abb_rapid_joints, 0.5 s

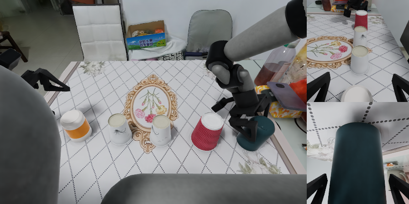R joints -105 18 -120 -85 82 82 -35, 322 -247 70, -47 -46 -75, 71 -71 -1, 85. L joints -64 91 -84 -86 75 -41 -96, 343 314 172, -3 -95 -32, -100 3 0, 87. Torso joints 429. Base. Camera 62 61 452, 70 1 -72, 1 -100 0
T_ROB_R: MoveAbsJ [-104.9,17.6,-120.0,-85.1,81.6,81.8,-34.7], vmax, fine, tool0;
T_ROB_R: g_MoveTo 84.9;
T_ROB_L: MoveAbsJ [-63.6,91.4,-83.7,-86.5,75.4,-41.3,-95.8], vmax, fine, tool0;
T_ROB_L: g_MoveTo 86.9;
Set_torso [428.6];
Set_base [0.0,0.0,0.0];

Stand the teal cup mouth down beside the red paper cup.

T_ROB_R: MoveAbsJ [-104.9,17.2,-120.0,-84.7,81.4,81.8,-35.0], vmax, fine, tool0;
T_ROB_R: g_MoveTo 86.8;
T_ROB_L: g_MoveTo 87.8;
